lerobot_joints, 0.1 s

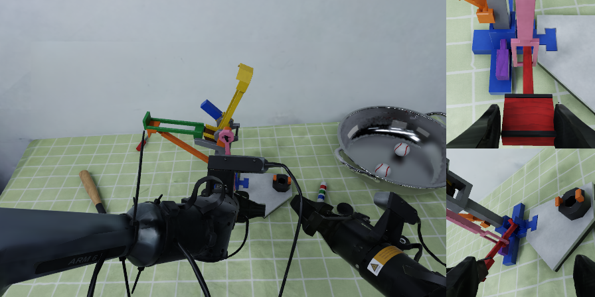R joints 46 85 -12 25 -50 38, 276 -113 129, 84 42 -35, 6 -71 -70, 60. L joints -54 102 -55 67 32 -101, 328 33 92, 67 -8 -74, -13 -99 -1, 33. Camera 13 14 547, 71 4 -70, 0 -100 -7
{"right_j1.pos": 46.2, "right_j2.pos": 84.8, "right_j3.pos": -11.8, "right_j4.pos": 25.0, "right_j5.pos": -49.9, "right_j6.pos": 38.3, "right_grip.pos": 59, "left_j1.pos": -53.8, "left_j2.pos": 102.0, "left_j3.pos": -55.5, "left_j4.pos": 66.5, "left_j5.pos": 32.4, "left_j6.pos": -100.9, "left_grip.pos": 33}

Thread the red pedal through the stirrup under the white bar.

{"right_j1.pos": 46.2, "right_j2.pos": 84.8, "right_j3.pos": -11.8, "right_j4.pos": 25.0, "right_j5.pos": -49.9, "right_j6.pos": 38.3, "right_grip.pos": 60, "left_j1.pos": -53.9, "left_j2.pos": 102.0, "left_j3.pos": -55.5, "left_j4.pos": 66.7, "left_j5.pos": 32.4, "left_j6.pos": -100.9, "left_grip.pos": 49}
